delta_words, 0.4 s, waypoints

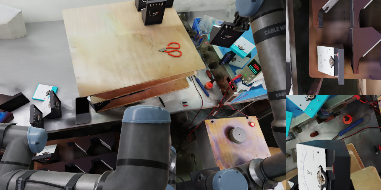R 418 550 602, -4 99 14, -14 14 -98, 16. L -411 885 170, -1 100 4, 19 4 -98, 87. Camera 1027, 8 89 45, 100 -9 0

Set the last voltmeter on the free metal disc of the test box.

R right 87 down 93 near 179 tipnear 5 cw 30 tipleft 1 close 16 L right 0 tipaway 0 open 1
